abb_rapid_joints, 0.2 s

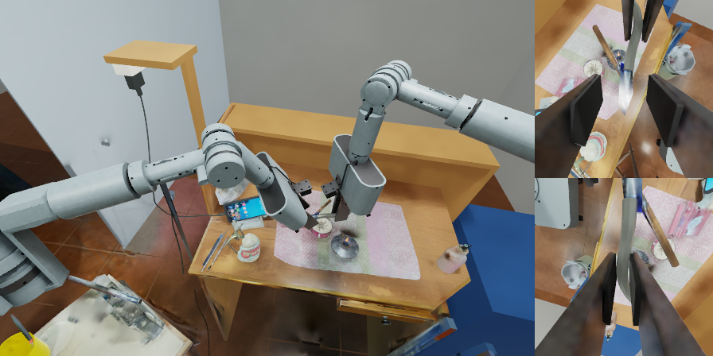R joints 31 76 9 -66 84 96 -49, 682 -175 271, 0 0 -100, 98 17 0, 12. L joints -21 90 -12 -77 -74 63 0, 673 -94 276, 16 -55 -82, -96 -27 0, 44. Base. Camera 301 1 757, 72 0 -69, 0 -100 0
T_ROB_R: MoveAbsJ [30.9,76.0,8.6,-66.1,83.7,95.9,-48.6], vmax, fine, tool0;
T_ROB_R: g_MoveTo 12.2;
T_ROB_L: MoveAbsJ [-21.4,89.8,-12.0,-77.1,-74.2,63.2,-0.3], vmax, fine, tool0;
T_ROB_L: g_MoveTo 44.2;
Set_base [0.0,0.0,0.0];

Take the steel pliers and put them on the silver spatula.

T_ROB_R: MoveAbsJ [31.6,76.1,9.3,-66.1,84.1,96.2,-48.5], vmax, fine, tool0;
T_ROB_R: g_MoveTo 0.0;
T_ROB_L: MoveAbsJ [-22.1,90.2,-12.4,-76.7,-74.4,63.4,-0.4], vmax, fine, tool0;
T_ROB_L: g_MoveTo 43.2;
